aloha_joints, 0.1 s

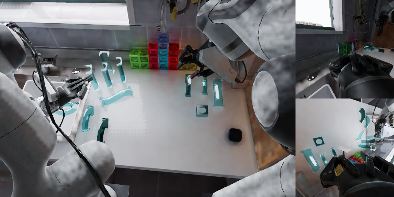R joints 19 -2 -11 -139 47 131 -17, 469 -53 401, -1 57 -82, 18 81 56, 64. L joints 45 33 2 -135 -89 89 -13, 472 345 323, 70 -71 0, -71 -70 0, 6. Camera -106 -12 1117, 53 11 -84, 10 -99 -6
[0.790, 0.576, 0.041, -2.363, -1.551, 1.552, -0.229, 0.07, 0.327, -0.032, -0.185, -2.422, 0.825, 2.289, -0.296, 0.73]

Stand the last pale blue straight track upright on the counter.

[0.793, 0.606, 0.039, -2.345, -1.545, 1.537, -0.214, 0.00, 0.326, -0.032, -0.185, -2.422, 0.825, 2.289, -0.296, 0.73]
